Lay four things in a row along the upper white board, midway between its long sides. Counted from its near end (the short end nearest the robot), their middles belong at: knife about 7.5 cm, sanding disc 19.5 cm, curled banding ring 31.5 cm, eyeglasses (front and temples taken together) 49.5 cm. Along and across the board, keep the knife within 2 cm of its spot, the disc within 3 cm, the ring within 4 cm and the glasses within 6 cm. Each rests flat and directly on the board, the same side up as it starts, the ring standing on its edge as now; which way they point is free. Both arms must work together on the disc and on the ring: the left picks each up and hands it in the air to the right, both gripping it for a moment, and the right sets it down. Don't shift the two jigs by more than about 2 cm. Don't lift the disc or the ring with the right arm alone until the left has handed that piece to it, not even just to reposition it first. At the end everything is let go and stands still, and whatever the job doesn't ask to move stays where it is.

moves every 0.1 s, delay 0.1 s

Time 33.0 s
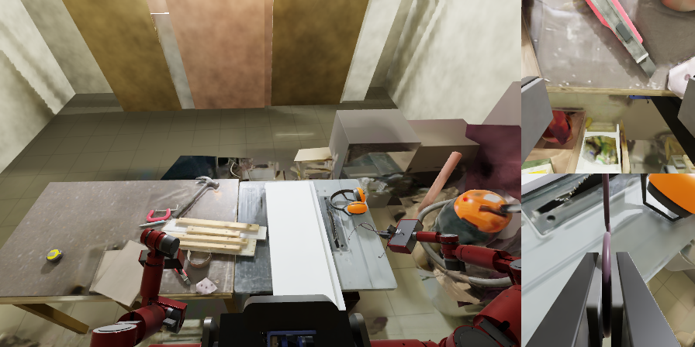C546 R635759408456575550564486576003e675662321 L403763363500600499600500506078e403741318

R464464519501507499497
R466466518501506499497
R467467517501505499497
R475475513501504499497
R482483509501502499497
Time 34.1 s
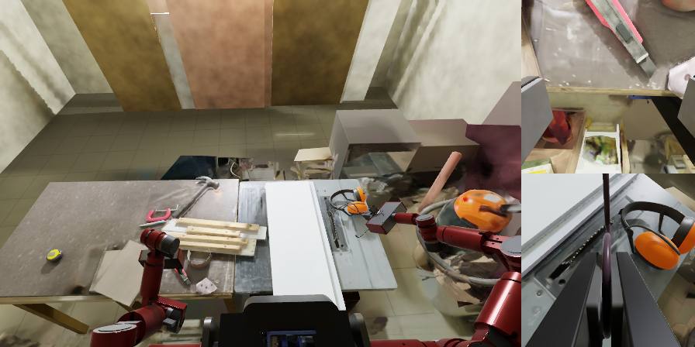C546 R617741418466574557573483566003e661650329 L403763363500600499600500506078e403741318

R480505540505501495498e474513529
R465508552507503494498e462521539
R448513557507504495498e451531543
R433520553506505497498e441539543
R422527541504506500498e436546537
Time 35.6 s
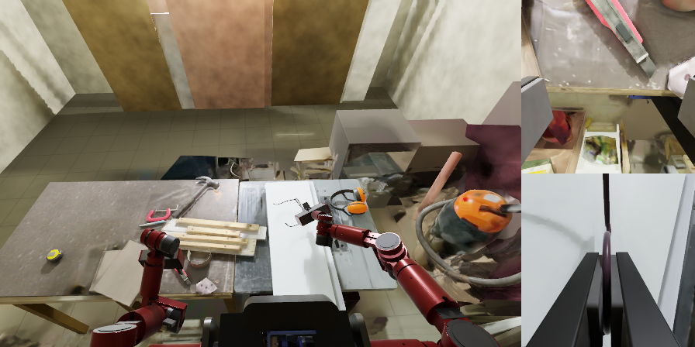C546 R555772444487576564590482540003e604690352 L403763363500600499600500506078e403741318

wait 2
R500505501
R500510501
R499512500
R500511500
R500510499e491500498
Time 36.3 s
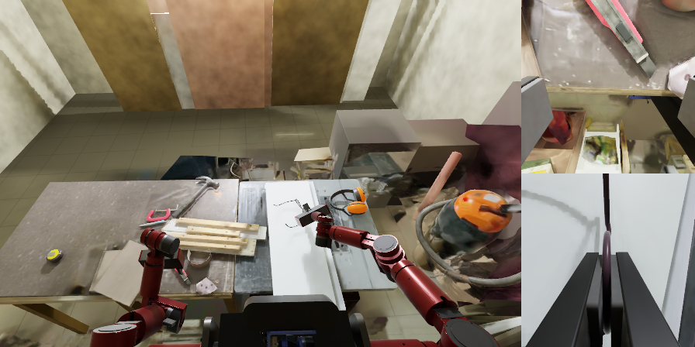C546 R556776445487576564590482540003e602692351 L403763363500600499600500506078e403741318

R499508499e491499498
R500502501
hold
R500501500500500500540
R500500500500500500539
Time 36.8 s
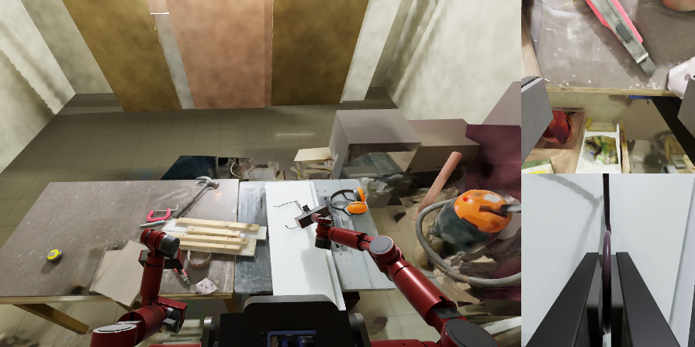C546 R556778445487576564590482540017e600693351 L403763363500600499600500506078e403741318

R499500499500500500525
hold
hold
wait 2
R498491500
R497481499
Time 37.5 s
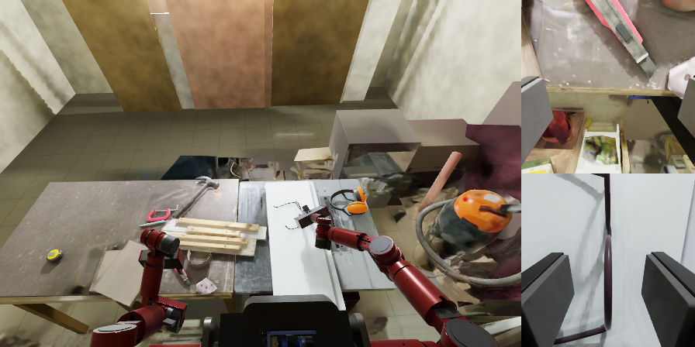C546 R555776444487576564590482540042e601690351 L403763363500600499600500506078e403741318

R494473497501500501490
R492469495501500501490
R486466487
R478465478500499501500
R474464474501498502500
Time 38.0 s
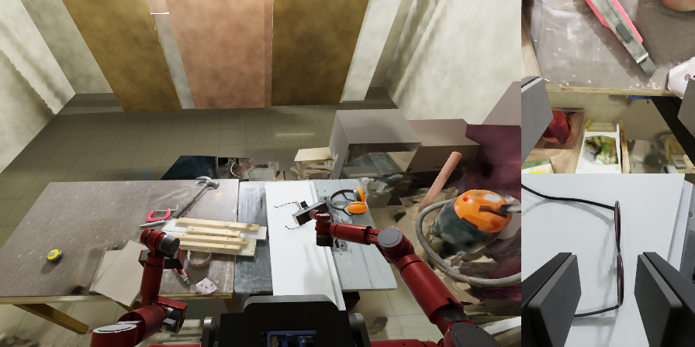C546 R548761438486576564590483540033e603678352 L403763363500600499600500506078e403741318

R473464473
R480473479501499501500e495473496
R484481485
R493490493
R497497498
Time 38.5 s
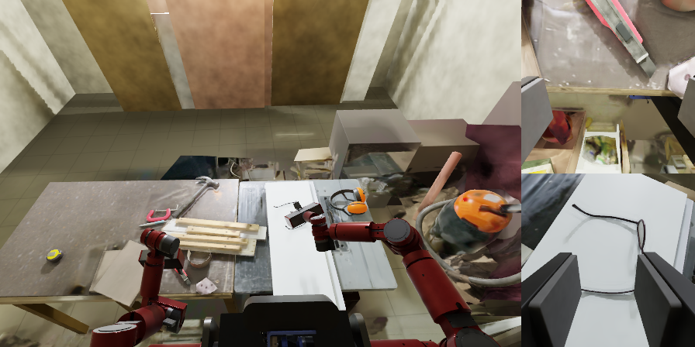C546 R540749428484575565590484541033e603666351 L403763363500600499600500506078e403741318

hold
hold
L501500502e500499501
L503501506499500500500e500497504
L505503511498499500500e500494508
L507504516497498499500e500491511
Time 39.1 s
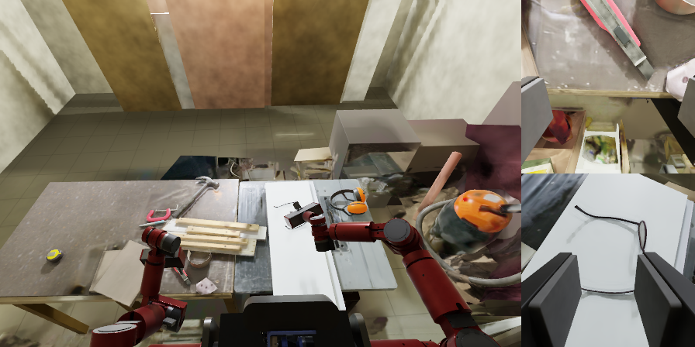C546 R539749428484575565590484541033e603666351 L404764365500600497600500506078e403739320

L509505520496498499500e499487514
L510507522495498499500e499485516
L509508522494497499500e500483517
L509508521494495499500e500481518
L509508520494494499500e499479518
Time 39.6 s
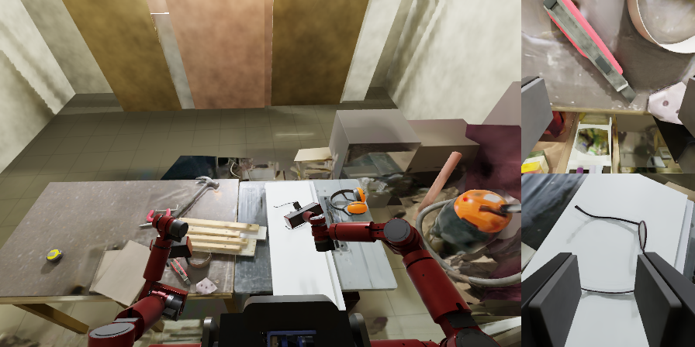C546 R539749428484575565590484541033e603666351 L410769377503599488599498512078e402732328

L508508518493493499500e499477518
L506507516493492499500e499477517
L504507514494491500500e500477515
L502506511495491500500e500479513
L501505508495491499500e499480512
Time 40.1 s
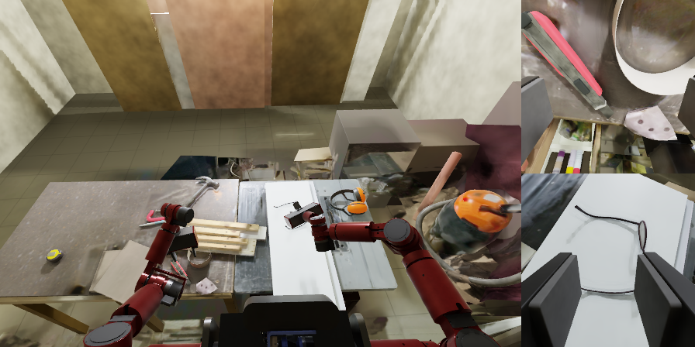C546 R539749428484575565590484541033e603666351 L413773385508597477596499528078e402721336

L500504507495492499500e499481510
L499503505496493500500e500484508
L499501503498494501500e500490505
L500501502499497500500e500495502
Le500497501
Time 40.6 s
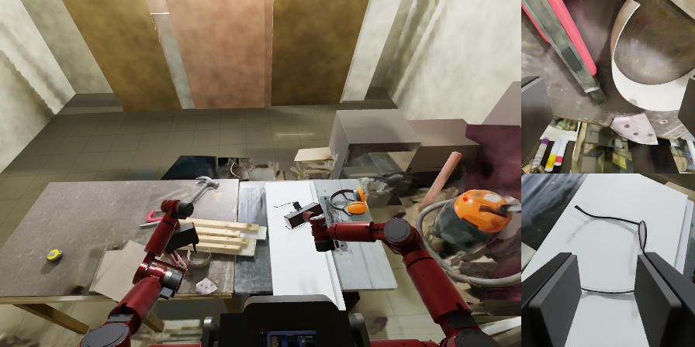C546 R539749428484575565590484541033e603666351 L413775387512595472592500539078e402714339

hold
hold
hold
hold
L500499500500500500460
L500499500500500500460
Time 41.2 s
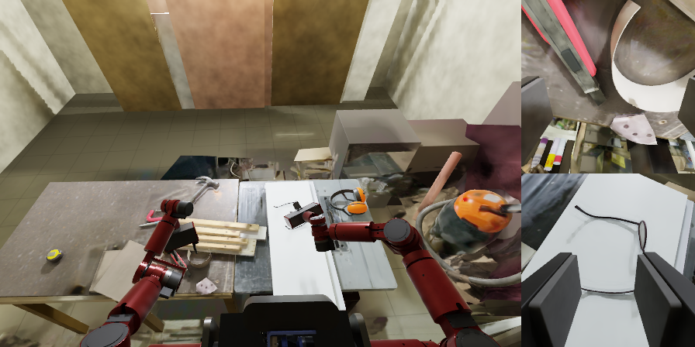C546 R539749428484575565590484541033e603666351 L413775387512595472592500539061e402713340

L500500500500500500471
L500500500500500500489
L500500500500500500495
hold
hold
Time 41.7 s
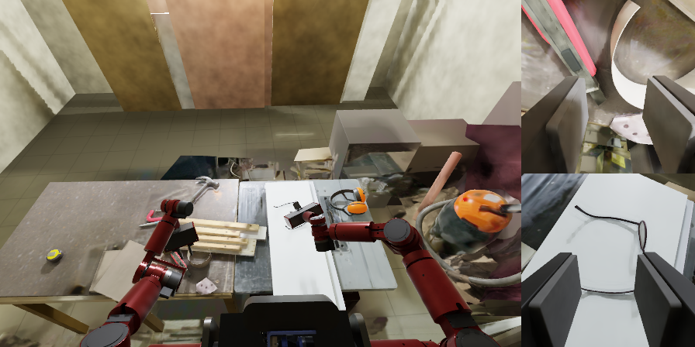C546 R539749428484575565590484541033e603666351 L413775387512595472592500539033e402713340

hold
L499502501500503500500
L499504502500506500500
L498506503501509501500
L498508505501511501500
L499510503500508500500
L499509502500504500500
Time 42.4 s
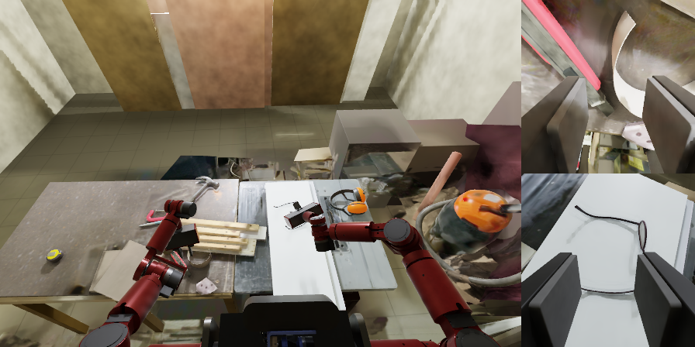C546 R539749428484575565590484541033e603666351 L412779389507596472597500524033e403711341

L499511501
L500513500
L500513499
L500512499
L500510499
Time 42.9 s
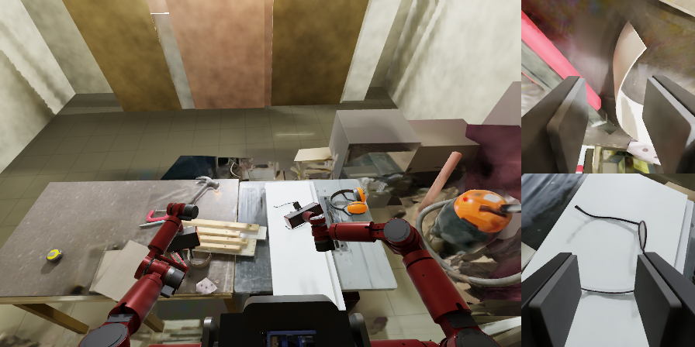C546 R539749428484575565590484541033e603666351 L411785389507596472597500523033e404710342

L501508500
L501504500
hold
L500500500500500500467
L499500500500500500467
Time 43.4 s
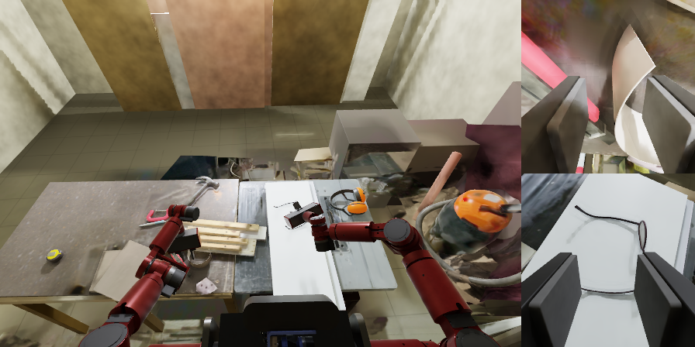C546 R539749428484575565590484541033e603666351 L412787389507596472597500523016e405709342

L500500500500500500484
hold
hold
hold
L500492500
